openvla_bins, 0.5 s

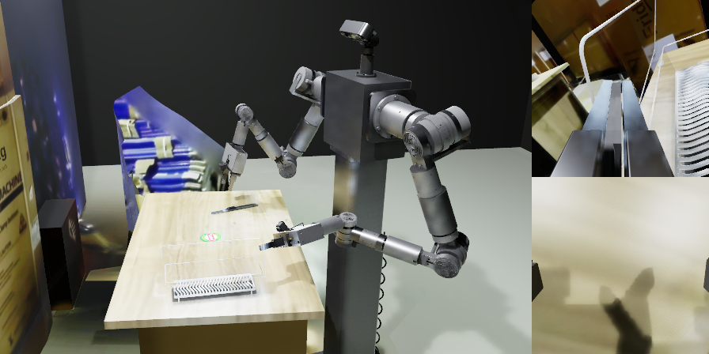R -160 30 2248, -27 93 23, -36 -32 88, 80. L -5 198 1557, -86 22 -45, -43 15 89, 0. Camera 867, 0 -94 -34

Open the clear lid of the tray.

128 128 128 128 128 128 255 132 134 112 130 117 128 0
